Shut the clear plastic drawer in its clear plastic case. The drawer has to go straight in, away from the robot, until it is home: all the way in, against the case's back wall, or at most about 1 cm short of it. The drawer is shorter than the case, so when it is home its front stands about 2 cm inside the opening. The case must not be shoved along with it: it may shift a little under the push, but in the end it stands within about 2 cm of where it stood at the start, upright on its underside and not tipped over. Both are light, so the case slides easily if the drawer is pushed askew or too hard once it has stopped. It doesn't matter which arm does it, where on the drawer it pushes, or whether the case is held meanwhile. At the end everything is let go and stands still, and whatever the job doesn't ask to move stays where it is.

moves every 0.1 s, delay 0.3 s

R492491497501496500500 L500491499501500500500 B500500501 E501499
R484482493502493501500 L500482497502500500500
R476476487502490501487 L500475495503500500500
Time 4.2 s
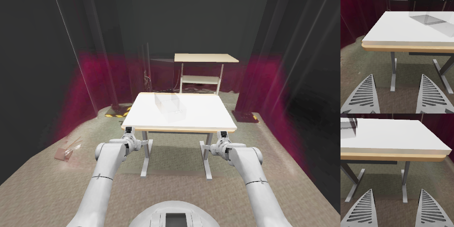C533 R568665406502566575600498498118e554602261 L446659410498564577600501501119e438601263 E500533

R471473484503488501487 L500472494503500499500
R469470483503486501484 L500469493503500499500
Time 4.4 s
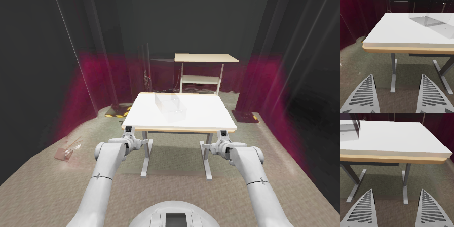C533 R566662406500565576600498501118e555602260 L446656410498563578600501501119e438601262 E500533

R468469482503486501491 L501467493504500499500
R469469483503486501487 L502468493504501499500
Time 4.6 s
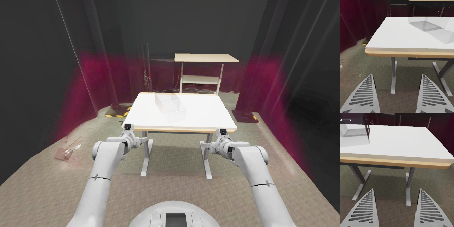C533 R560656404494563577600499509108e557603257 L446651409498561579600501501119e438602260 E500533

R470471483503487501492 L502470492503501499500
R475476486502489501490 L501474494503500499500
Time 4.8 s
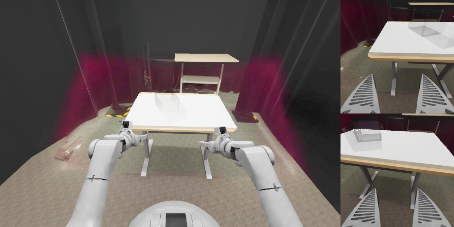C533 R554649401486561578598500518097e561604254 L445644408498559581600501502119e438602259 E500533

R477479487502490501494 L501477495
R487489492501494500500 L502489496
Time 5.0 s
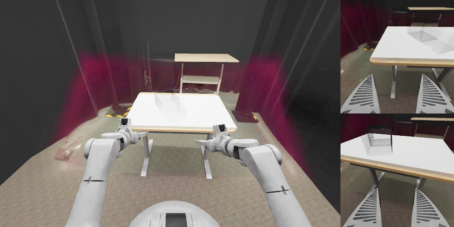C533 R548642398478559578596500528088e565604252 L446637406499557582600501501119e438602257 E500533

R495499496 L502496499
R498503497
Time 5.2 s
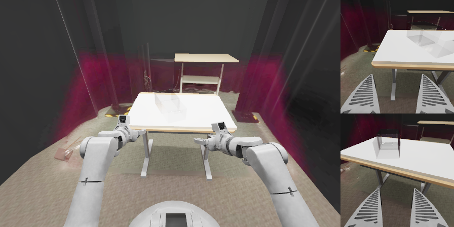C533 R543637396471557577594500535082e568604252 L446632405499555583600500501119e438603257 E500533

R497502497
R497502498
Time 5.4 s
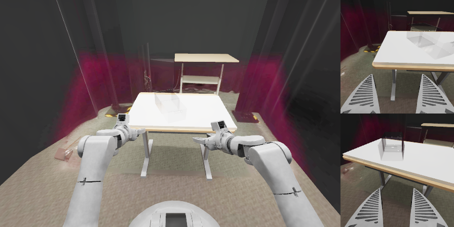C533 R541635395469557577593500537080e570604251 L446631405499555583600500501119e438603257 E500533

R497503498
R498502498
